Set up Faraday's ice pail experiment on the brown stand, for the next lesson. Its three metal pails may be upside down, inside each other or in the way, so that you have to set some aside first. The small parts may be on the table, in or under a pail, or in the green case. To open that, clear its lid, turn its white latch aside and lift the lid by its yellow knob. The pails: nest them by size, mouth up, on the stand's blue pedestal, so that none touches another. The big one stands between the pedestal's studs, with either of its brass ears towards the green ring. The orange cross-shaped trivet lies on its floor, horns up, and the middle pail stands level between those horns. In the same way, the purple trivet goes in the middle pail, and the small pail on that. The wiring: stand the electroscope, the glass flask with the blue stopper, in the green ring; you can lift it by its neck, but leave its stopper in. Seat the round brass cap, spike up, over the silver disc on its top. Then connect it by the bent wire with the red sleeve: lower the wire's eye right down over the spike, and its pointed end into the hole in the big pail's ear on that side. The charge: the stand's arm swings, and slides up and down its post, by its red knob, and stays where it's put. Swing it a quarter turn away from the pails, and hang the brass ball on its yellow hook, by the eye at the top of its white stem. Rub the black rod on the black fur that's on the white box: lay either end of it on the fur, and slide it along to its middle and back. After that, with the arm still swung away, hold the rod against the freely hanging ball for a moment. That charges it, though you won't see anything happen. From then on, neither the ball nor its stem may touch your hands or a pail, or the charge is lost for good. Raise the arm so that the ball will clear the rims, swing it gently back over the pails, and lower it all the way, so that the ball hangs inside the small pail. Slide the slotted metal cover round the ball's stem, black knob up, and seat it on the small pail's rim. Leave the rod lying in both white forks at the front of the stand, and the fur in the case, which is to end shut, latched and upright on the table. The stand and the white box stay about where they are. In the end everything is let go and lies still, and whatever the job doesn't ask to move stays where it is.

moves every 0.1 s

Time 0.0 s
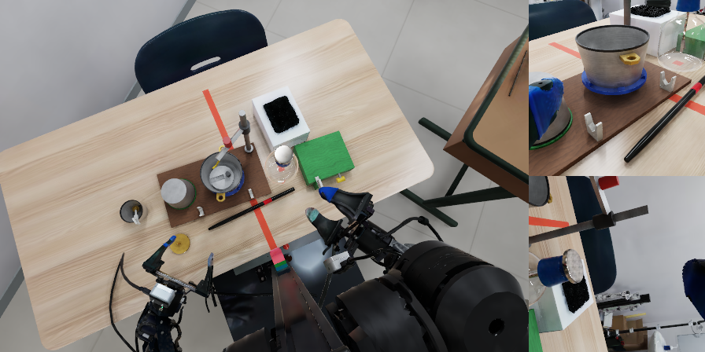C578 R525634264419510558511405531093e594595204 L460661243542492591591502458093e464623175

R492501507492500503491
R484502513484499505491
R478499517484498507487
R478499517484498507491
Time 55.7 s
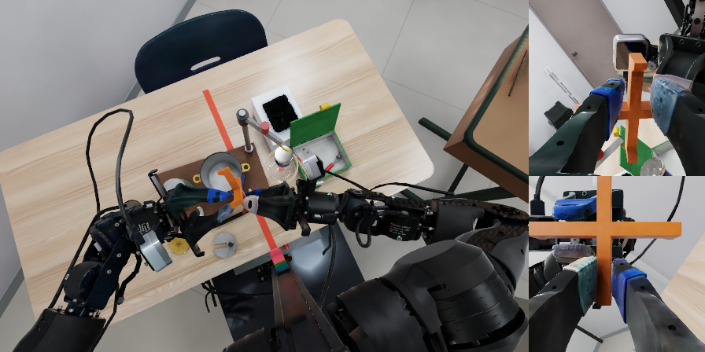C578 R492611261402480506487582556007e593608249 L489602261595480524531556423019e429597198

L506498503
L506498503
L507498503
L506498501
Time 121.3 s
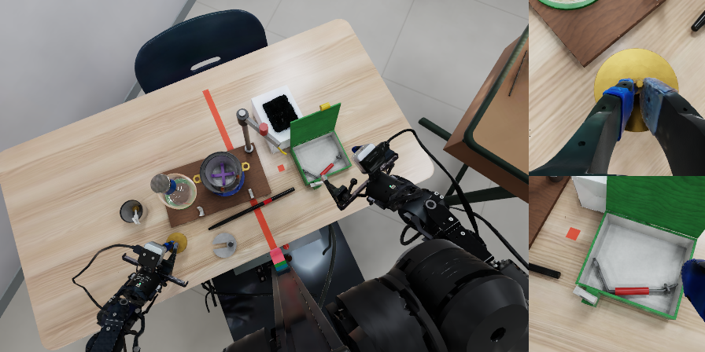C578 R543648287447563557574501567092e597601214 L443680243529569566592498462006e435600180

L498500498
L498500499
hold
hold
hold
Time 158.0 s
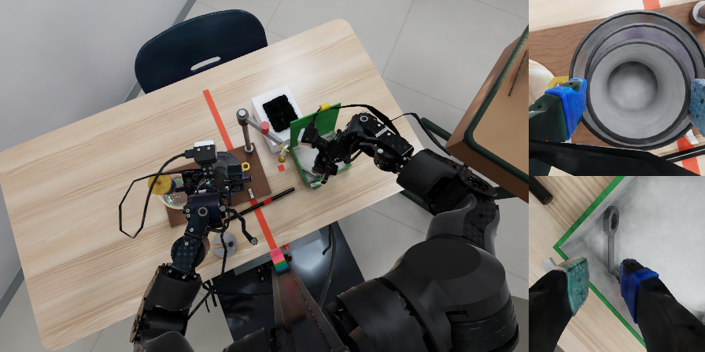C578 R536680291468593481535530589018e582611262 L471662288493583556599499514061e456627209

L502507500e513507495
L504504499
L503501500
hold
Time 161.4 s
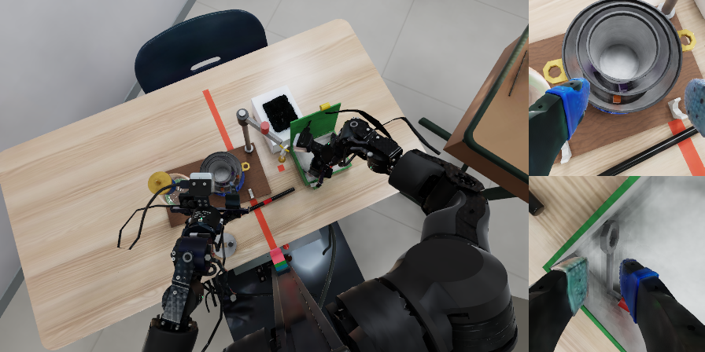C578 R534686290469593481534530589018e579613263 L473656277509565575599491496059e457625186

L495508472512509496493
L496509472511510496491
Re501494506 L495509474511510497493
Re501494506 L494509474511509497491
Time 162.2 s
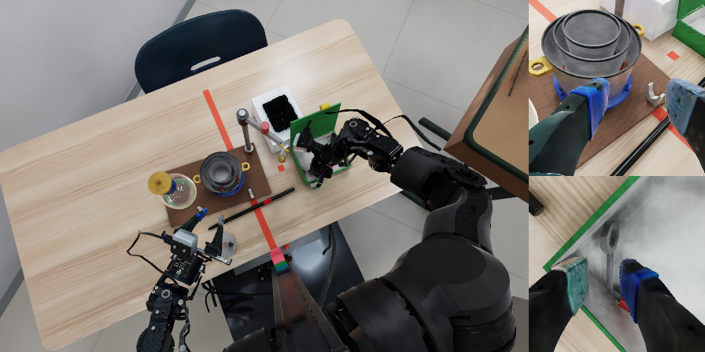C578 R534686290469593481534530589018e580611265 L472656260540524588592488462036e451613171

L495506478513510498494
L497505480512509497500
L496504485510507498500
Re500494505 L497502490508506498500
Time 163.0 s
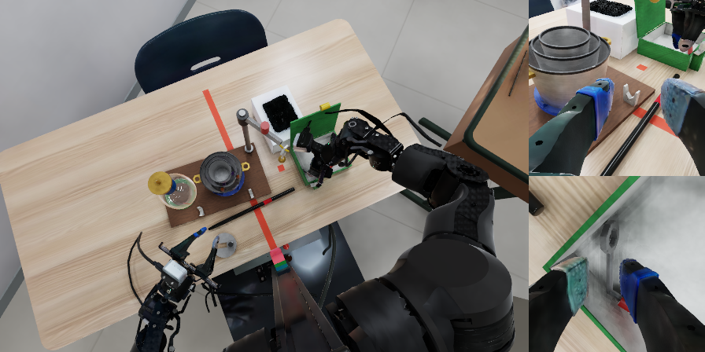C578 R534686290469593481534530589018e580610266 L471657250555501583583493445032e449614174

L498502493506504500500
L497501494506503500500
L499501497504502499500
hold
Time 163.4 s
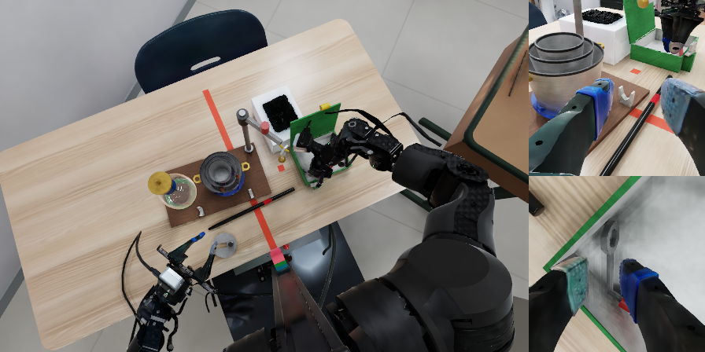C578 R534686290469593481534530589018e580609266 L470657247559495580580497440032e449616177

hold
hold
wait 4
R499503500500499500500
R499507500
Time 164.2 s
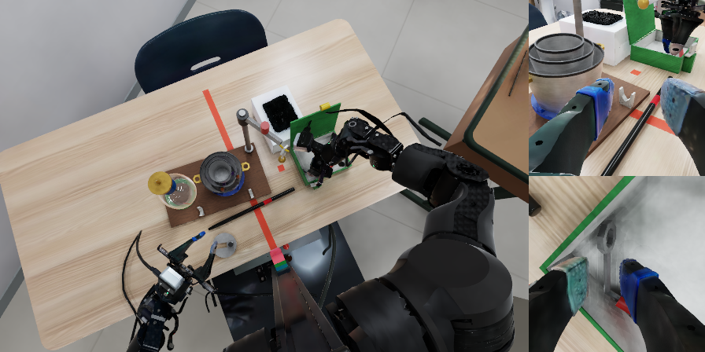C578 R534686291469593482534529589018e580610266 L470657247560494580580497440032e449616177

R498508499
R498507498
R499506498
R499506498
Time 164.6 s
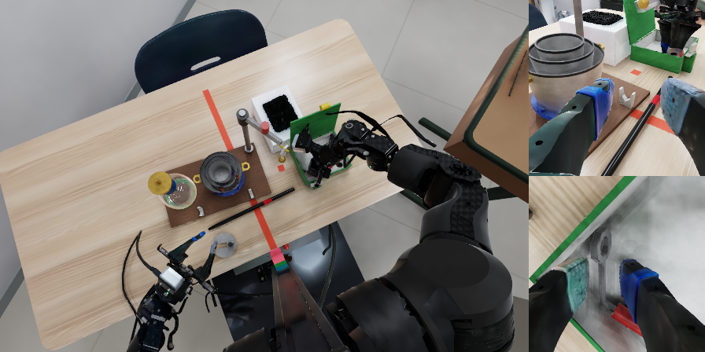C578 R533689291469593482534529589018e578611266 L470657247559494580580497440032e449616177

R499506498
R499506497
R499504498
R499502498e498498504
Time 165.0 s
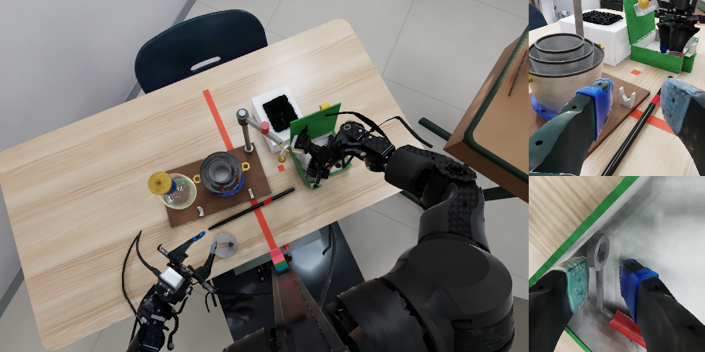C578 R533690291468593482534529589018e577611266 L470657247559494580580497440032e449616177

R500501498500499500481e499497503
R500501499500499499481
R501500500500500499493
R500500500500500500493
R501501499500500500493
R500496499
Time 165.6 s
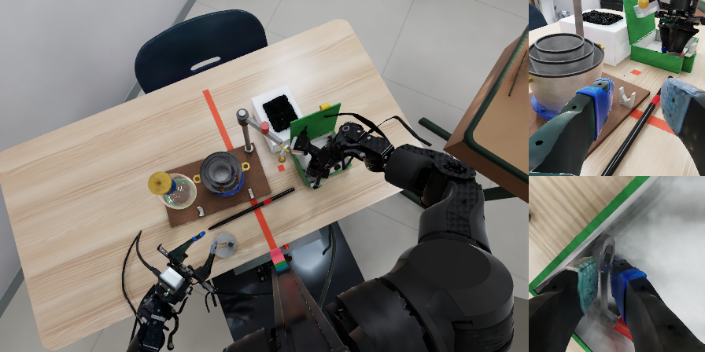C578 R533690290469593481533529590007e577611267 L470657247559494580580497440032e449616177

R500490500
R501485500
R500482500
R500478500
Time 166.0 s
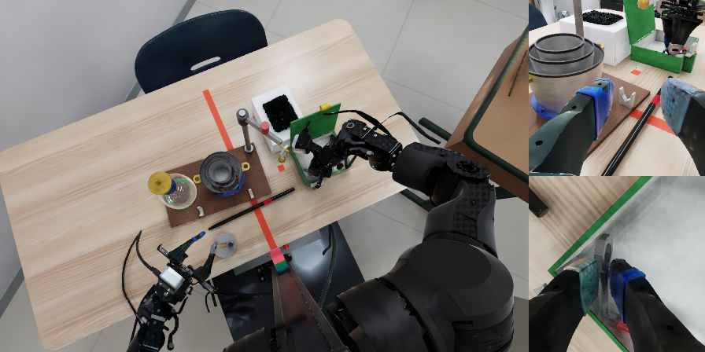C578 R533685290469593481534530589006e581608267 L470657247559494580580497440032e449616177

R499475499
R500470497
R500466495
R500478497
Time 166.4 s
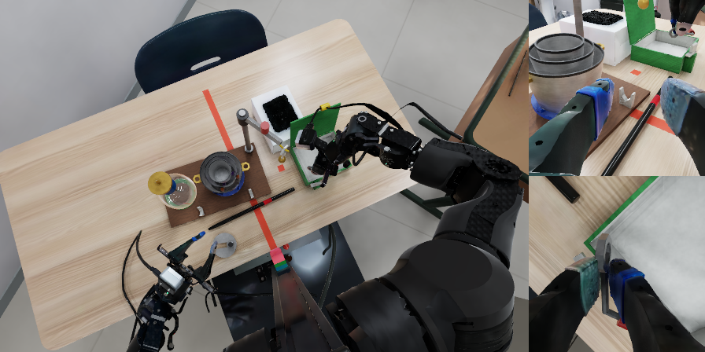C578 R534674288469593481534529589006e586602266 L470657247559494580580497440032e449616177

R498492499
hold
hold
R507491489
R514481479
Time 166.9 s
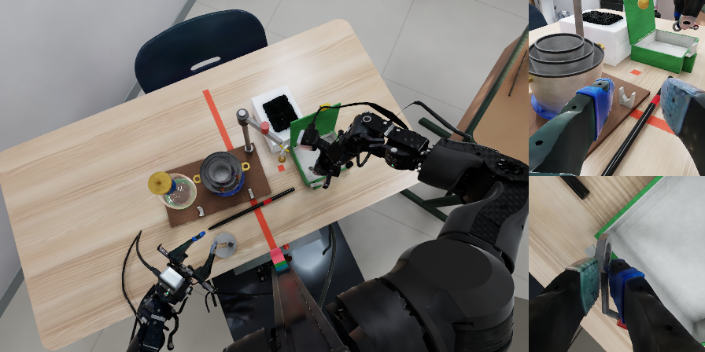C578 R536670286469593481534529589006e589599265 L470657247559494580580497440032e449616177

R518476490503504503495
R515474505506508508495
R512474517507511509495
R509476520507511510495
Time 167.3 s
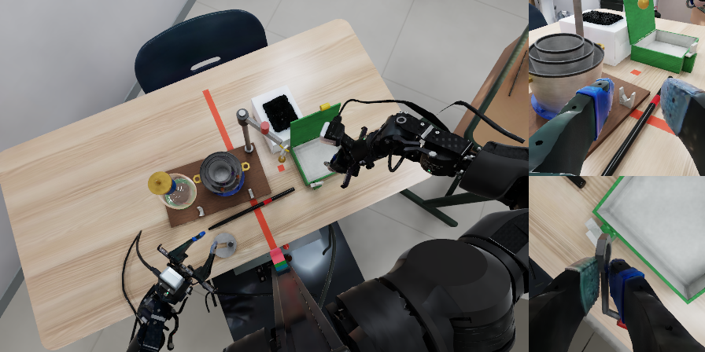C578 R542660289458591494542526587005e597588260 L470657247559494580580497440032e449616177

R499472517507510513495
R494469511506508514495
R479465497503502515495
R469464485501498515495
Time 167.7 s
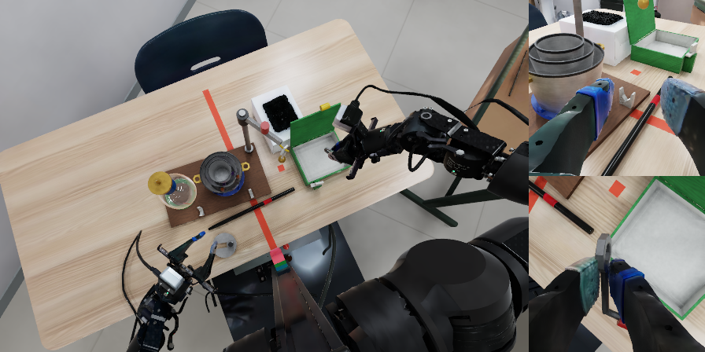C578 R537648291441581503545529585005e600580257 L470657247559494580580497440032e449616177

R461466477500494515495
R461468474499493513495
R461468474499493513495
R461468474499492513495
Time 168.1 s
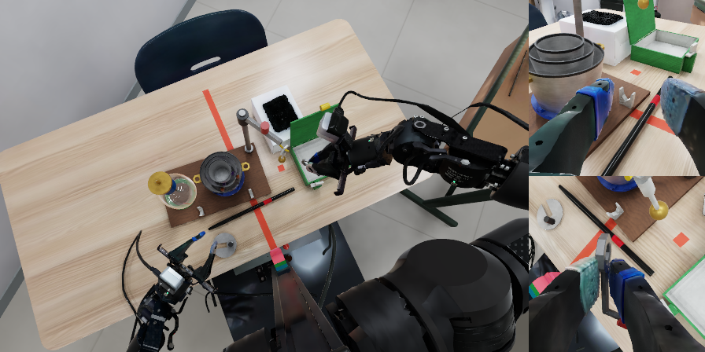C578 R522635281428569496531537588005e600579256 L470657247560494580580497440032e449616177

R460470473501492514495
R475482483500495509495
R491494493499498503495e500508499
Re501506498
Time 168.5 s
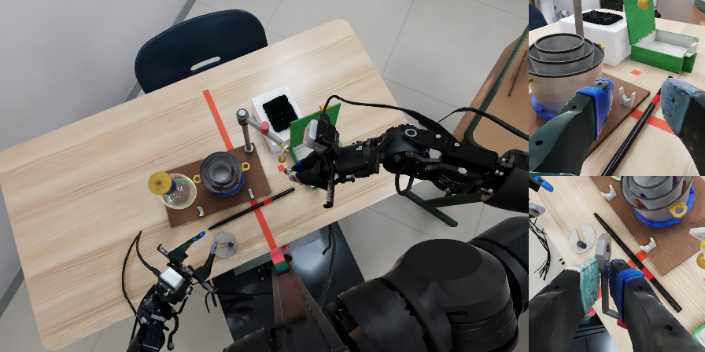C578 R514629276421561493521539590005e600582257 L470657247560494580580497440032e449616177

hold
hold
hold
hold
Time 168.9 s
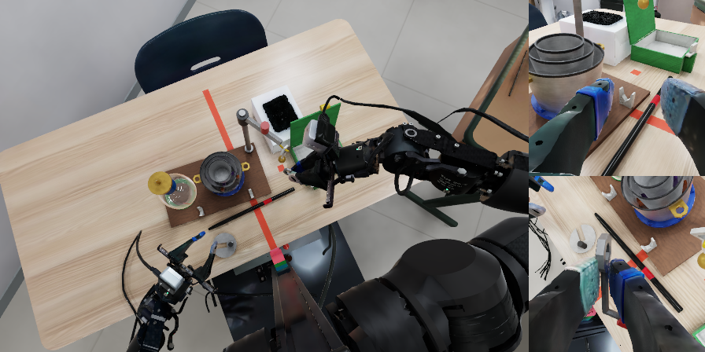C578 R514629276421561492521539590005e600583257 L470657247560494580580497440032e449616177

hold
R492500486498499502495 L494489501503502505500
R484499474496497504495 L488479502506505509500
R481498467495495506495 L483476502506506511500
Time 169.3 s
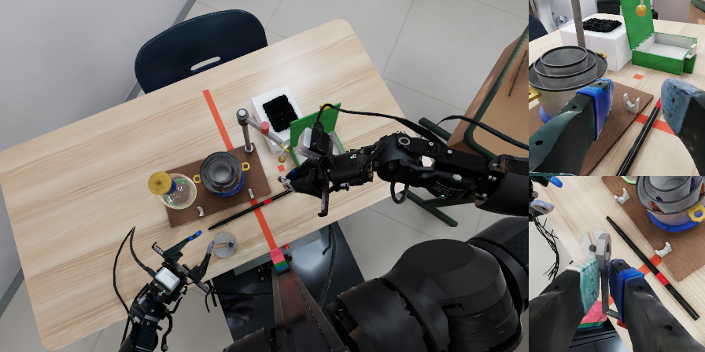C578 R510629270419558489519542589005e599585257 L468653248563495578578505437032e446613177

R481499468495496505495 L482476502506505512500
R480499467494496505495 L483474502507505512500
R481498468495495505495 L484476501506506512500
R478499472495495505495 L490486500503504507500
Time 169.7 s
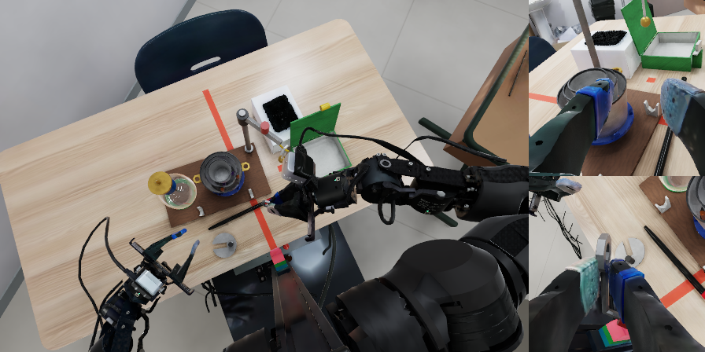C578 R502629259416552481511549586005e596594257 L463644249569498573571521433032e441607176

R473498474494495506495 L495494500501501503500
R473498477494495506495e480541496
R470498486494496506495e473542496
R466499494494497506495
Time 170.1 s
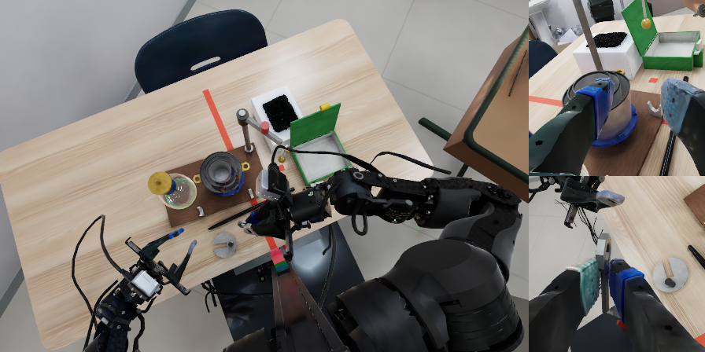C578 R490628250414542471501558582005e587610257 L462643249569498572571522433032e440605176

R467499497495497505495
R467500501495497505495 Le496496503
R466501506495497505495e463524501 Le496496503
R469501508496497504495e465521499
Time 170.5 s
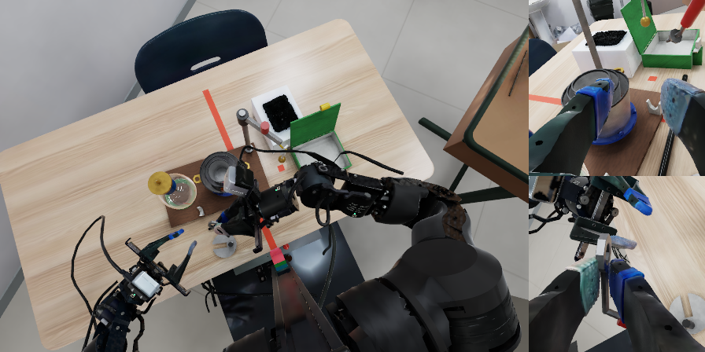C578 R477628250413534463493564577005e574620258 L462643248569499572570522433032e439605177

R481500507498499503495
R485500506499499502495
R485500505498498502495
R485499505498499502495e480509496
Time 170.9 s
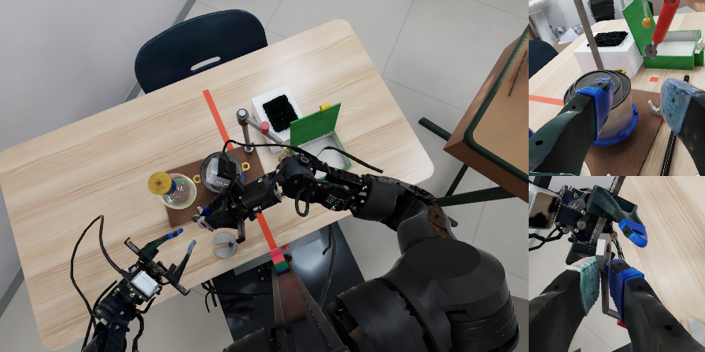C578 R470628253413530461489565575005e566623259 L462643249569498572571522433032e439604177

R488501503498499501495e483509492
R490499503
R492501503499499501495
R493500503
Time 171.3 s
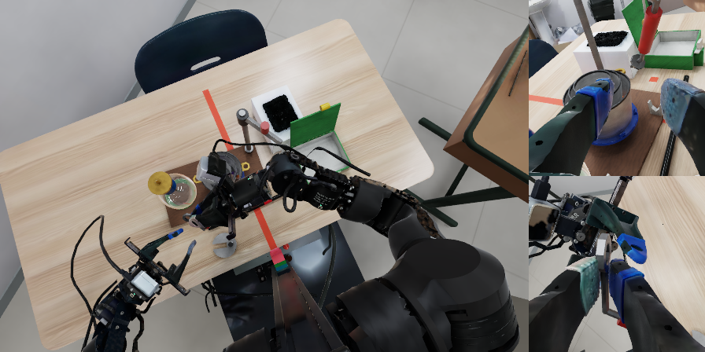C578 R466628253413528459487567573005e561625257 L462643248569498572571522433032e439604177

R493500503499500501495e489505494
R493499502e488506491
R494500502499500502495
R497500501
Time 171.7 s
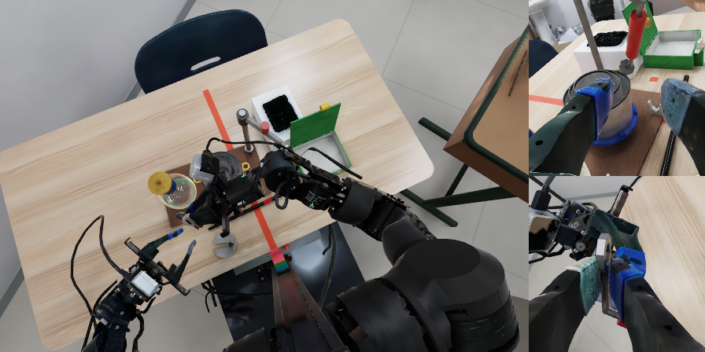C578 R463628254413526458485567573005e557627256 L462643248569498572571522433032e439604177

R500501501
hold
hold
L506498507502500500500
L511497512503500499500
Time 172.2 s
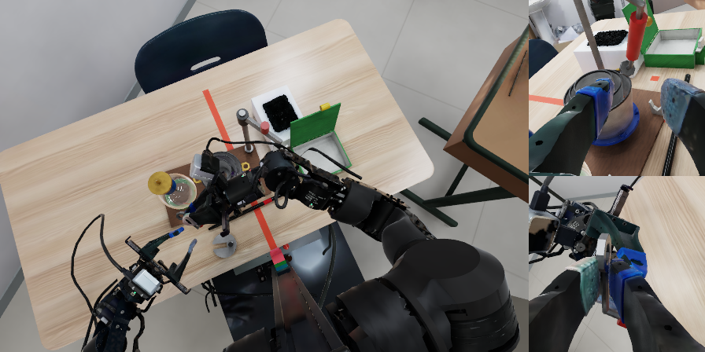C578 R463628254413526458485567573005e556627256 L463643250569499572570524433032e439605177

L513495513504500498500
L509497507
L507497506
L507498506
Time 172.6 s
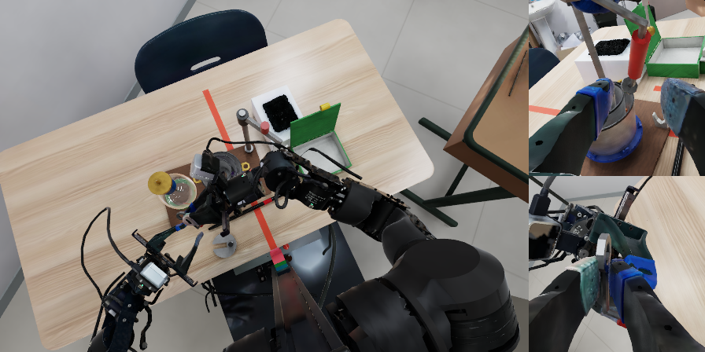C578 R463628254413526458485567573005e557627256 L466642253569496572571525434032e440607178

L508497507
L507498506
L506498505
L506498505
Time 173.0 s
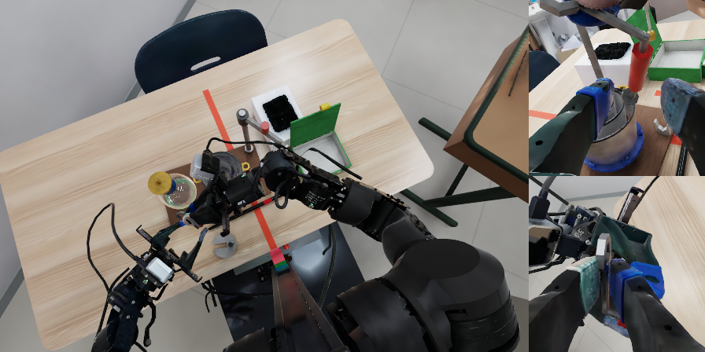C578 R463628254413526458485567573005e557627256 L468641255569496572571525434032e441608178

L506497505
L505497504
L503499502
hold
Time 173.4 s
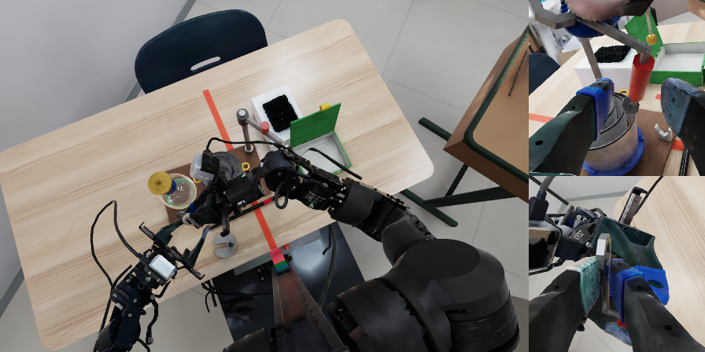C578 R463628254413526458485567573005e557627256 L470640256569496572571525434032e441608178

L501500500500500499468
L501500500500500499468
L501500500500500500483
L501500500500500500491
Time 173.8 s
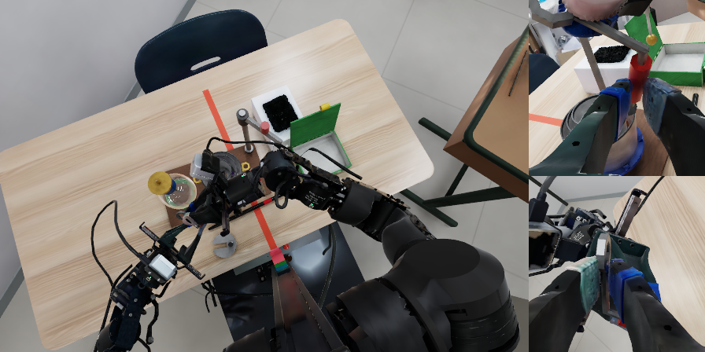C578 R463628254413526459485567573005e557627256 L470640256569496572571525434010e441608179

L501500500500500500491
L501500500500500500491
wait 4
R500500500500500500514
R500500500500500500513
R500500500500500500509
hold
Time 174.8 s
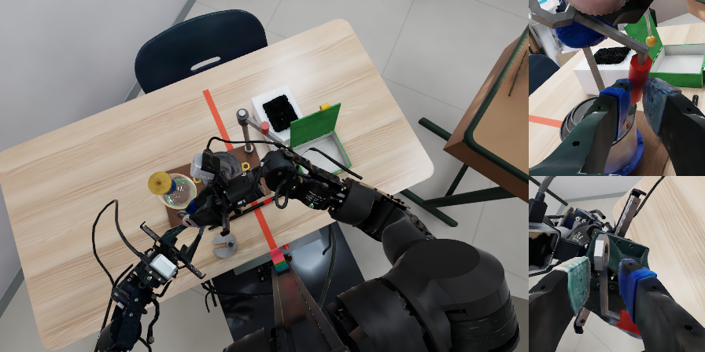C578 R463628254413526459485567573017e557626256 L470640257569495572571525434010e441608179

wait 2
R512494506500500499500
R525488512500501498500
R531485517501503499500
R521490510e511501492
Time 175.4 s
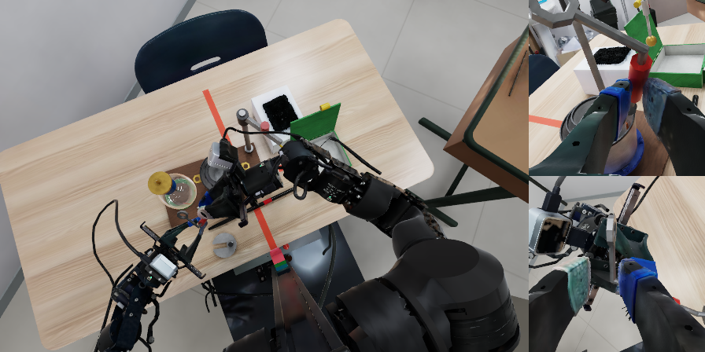C578 R472624259413527460487567573017e564625257 L470640257569495572571525434010e441608178

R521488507502505496528e509503489 L497501504497495497491
R525482506503509493528 L495502507494491495491
R527479508505510493516 L496501507494490494491
R528482509504510492500 L497501508494489493491
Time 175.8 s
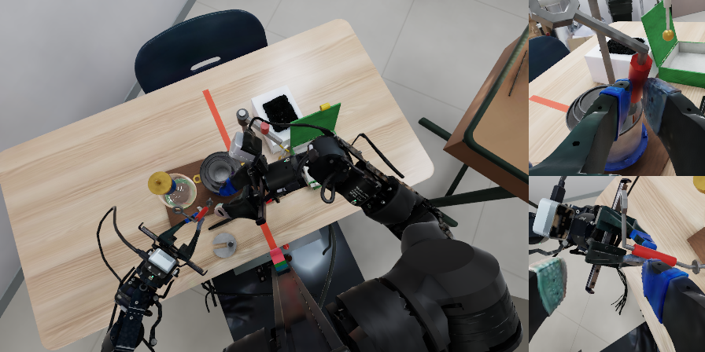C578 R482618262412537472503565576045e570624254 L468641259560498580580516441010e442608177

R530485511504510491500e512497496 L496502509493488493491
R525488510504509492500e505500495 L497501507494490494491
R523493514504510493500 L497501507494490494491
R527499519505511491500 L495502509493488493491
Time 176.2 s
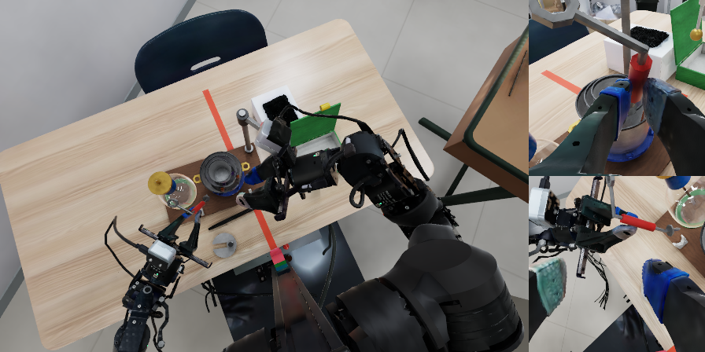C578 R491614266413547484518561577045e574622253 L466642262548502588588505452010e443608175

R523501517504509492500 L497501507495490494491
R521506517503509492500 L497500507496491494491
R523510521503510491500 L496501508494489494491
R522510522504510492500 L496501508494490494491
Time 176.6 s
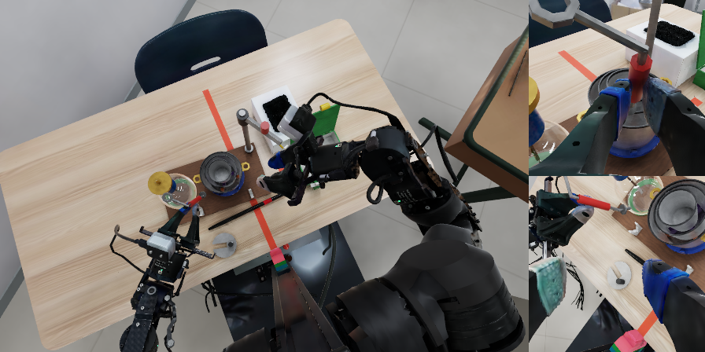C578 R501616274419558498536553576045e581619253 L463644266534507594594495466010e445609173

R521512522503510492500 L498501507495491494491
R522515525503511491500 L496501508494489494491
R521515525503511491500 L497500508495489494491
R521514525503511492500 L497500508495490494491
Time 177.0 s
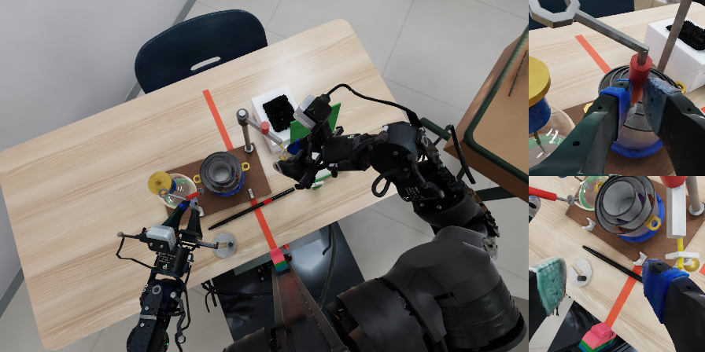C578 R510623284428568514554543572045e586615251 L461645269519514597597485483010e448611172

R523515526503511491500 L496501508494489493491
R522514525503510491500 L496500508495490493491
R522514525503511492500 L497500508495490493491
R523515527504512492500 L496501509494489494491
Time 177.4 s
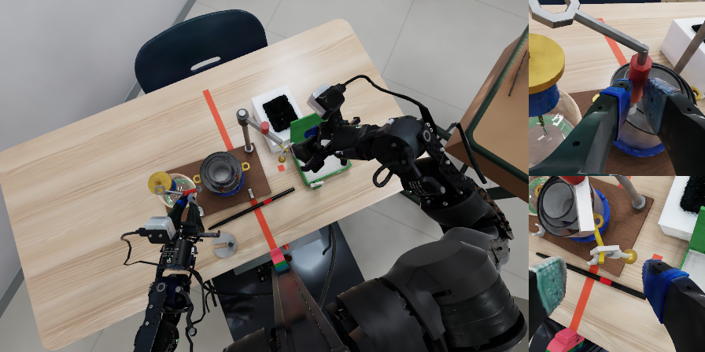C578 R518628294440575527569532565045e588613251 L459647271506523597597476500010e450614173

R523514525503511492500 L497499509495490494491
R522514524503510492500e508489504 L496498510496490494491
R523515526503511491500e507489505 L496498511496489494491
R523516524503510491500 L497498511496489494491
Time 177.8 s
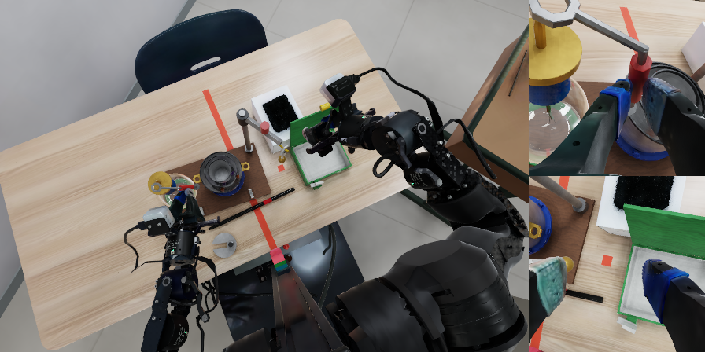C578 R527634303453580537580521556045e591610251 L457649274494531595594471516010e453617174

R522514524503510492500 L498498511496490494491
R523514526503511491500 L497499511495490493491
R522513525504511492500 L498498510496490493491
R516512521503508494500 L499497510497491494491
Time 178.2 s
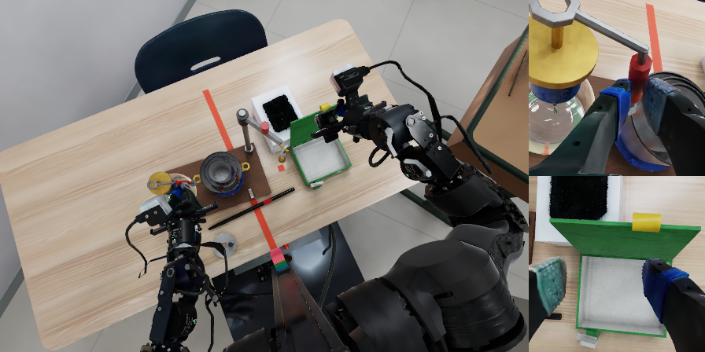C578 R536640313470583548590507544045e590610253 L454650277481541589587465535010e456622178

R511512517502506495500 L500498510496492495491
R507511515502505497500 L500498509497494496491
R506509512501504498500 L500496508499495497491
R505507510501503498500 L500497506499496497491e515510507
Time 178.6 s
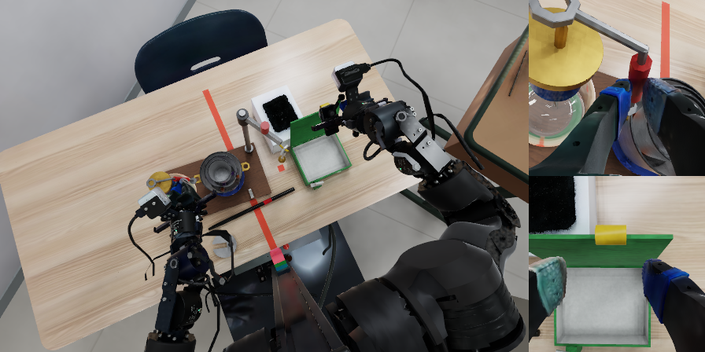C578 R539645319477583551592502538045e589611254 L453650279475548584581463545010e459625182

R502503506 L501497505e517509504
R500501502 L500500504500497498491
L500505503498496498491
L499506504498495498491
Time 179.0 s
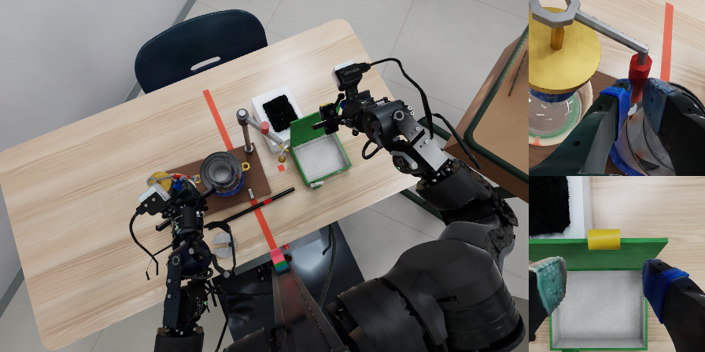C578 R540645319478583551593501538045e588611255 L453651280473549583579462548010e463627184

L499505505498496498491e518508509
L499505505498496497491e521509509
L499503504499496497491
L501502503
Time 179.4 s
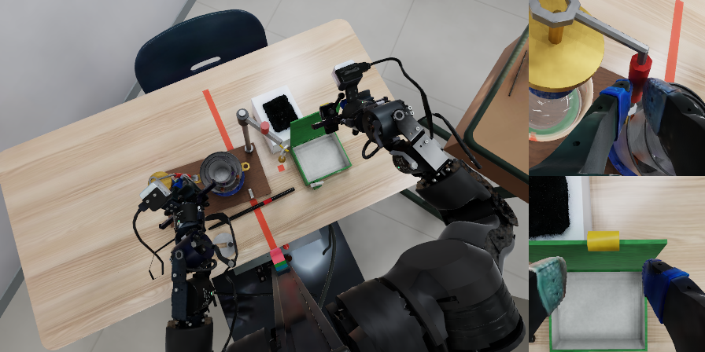C578 R540645319478583552593501538045e588611255 L453653281471553580575461553010e468630187

L500499502
L500498501
hold
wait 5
L501501501500497500491
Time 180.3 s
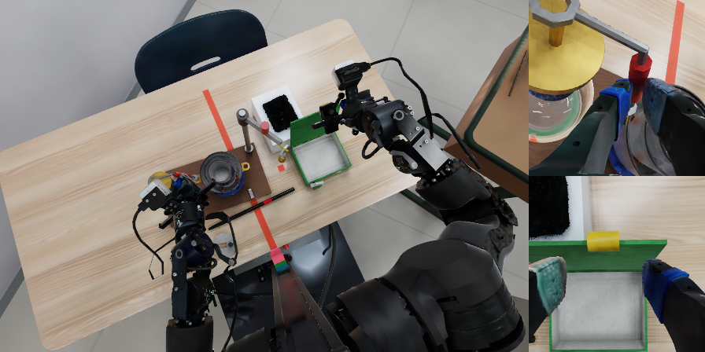C578 R540645320478583552593501538045e588611255 L452653282469553579574461555009e469630187

L502502502500495500491
L504501503
L502501502e510502502
L500500501e509502500
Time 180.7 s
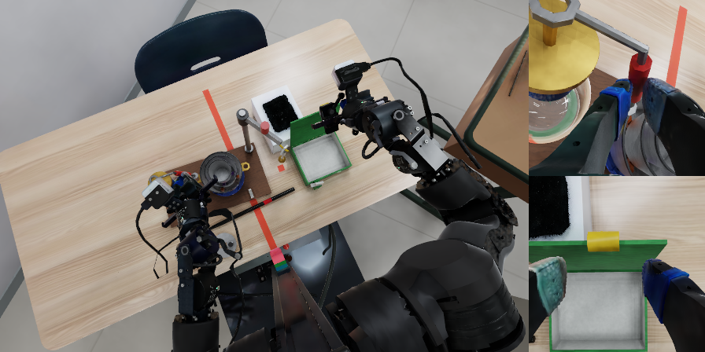C578 R540645320478583552593501538045e588611255 L453653283467553578573462557009e471631189

hold
L502502499
L501501499
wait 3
L500502499
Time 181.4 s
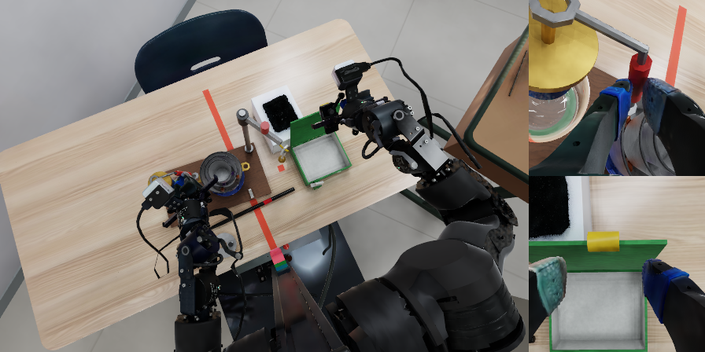C578 R540645320478583552593501538045e588611255 L453653283467553578573461557009e473631189

L499503499499501500491
L499505498
L499505499e513501500
L499506499e515502500
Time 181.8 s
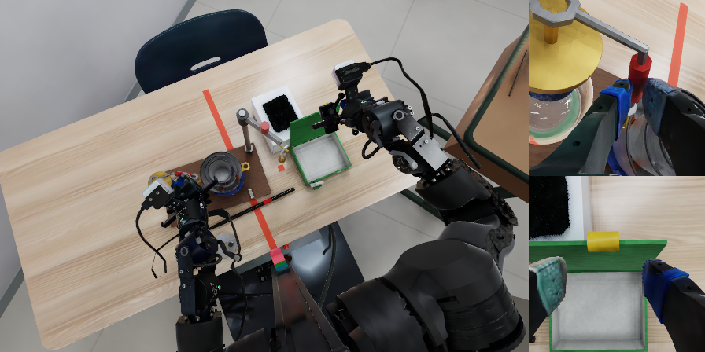C578 R540645320478583552593501538045e588611255 L453654282468553579574462556009e474631188

L501507499
L501508499
L500507500
L500505500
